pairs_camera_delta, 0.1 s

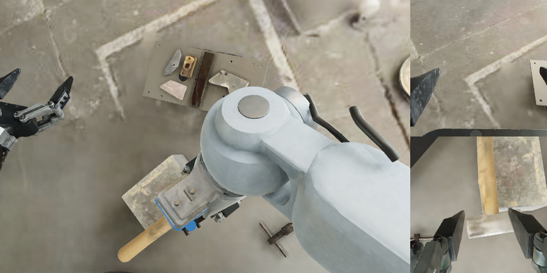R -7 103 614, -17 32 93, -59 -79 17, 49. L -259 -103 602, 30 -78 55, 95 17 -27, 101. Camera 728, -25 -2 -97

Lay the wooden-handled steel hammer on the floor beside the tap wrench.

R: position x=-2 y=-2 z=+1 rotation rx=+0.2 ry=+0.0 rz=+0.2 grip=+1
